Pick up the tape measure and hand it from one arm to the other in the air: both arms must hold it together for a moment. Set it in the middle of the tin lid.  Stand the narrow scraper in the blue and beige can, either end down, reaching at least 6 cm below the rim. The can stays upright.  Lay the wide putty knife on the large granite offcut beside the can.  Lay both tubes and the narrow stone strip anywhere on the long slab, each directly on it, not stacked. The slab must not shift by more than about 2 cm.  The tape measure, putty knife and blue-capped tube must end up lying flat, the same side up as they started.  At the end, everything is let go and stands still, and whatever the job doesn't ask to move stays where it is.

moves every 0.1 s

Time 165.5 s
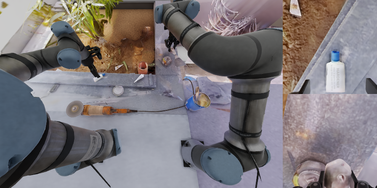C568 R561647409509597475594500534042 L417642350500600500551500414087

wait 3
R503501498
R512500493
R526499485
R543498475
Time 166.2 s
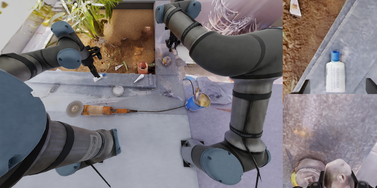C568 R564647407509597475594500534042 L417642350500600500551500414087

R560498462500499500490
R574498449500498500490
R584499434
R590501420500497500490
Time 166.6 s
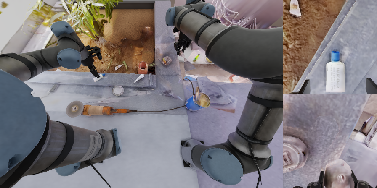C568 R580646397509597476594500535042 L417642350500600500551500414087

R592504407
R571504425
R568506418
R565508412500498500490
